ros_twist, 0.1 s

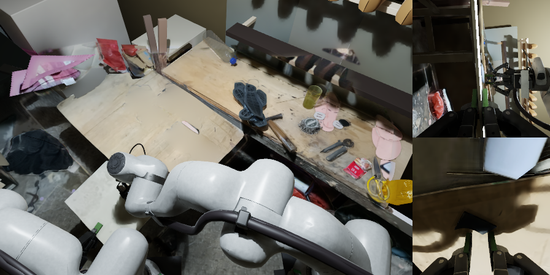R 362 266 14, 15 -18 -97, 77 64 0, 21. L 195 501 -22, 85 -52 4, -3 3 100, 4. Camera -1 52 1046, 48 1 -88, -3 -100 -2

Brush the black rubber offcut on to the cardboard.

right_twist: {linear: {x: -0.035, y: 0.047, z: -0.010}, angular: {x: 0.12, y: 0.08, z: 0.00}}
right_gripper: {position: 0.022}
left_twist: {linear: {x: 0.000, y: 0.000, z: 0.000}, angular: {x: 0.00, y: 0.00, z: 0.00}}
left_gripper: {position: 0.000}
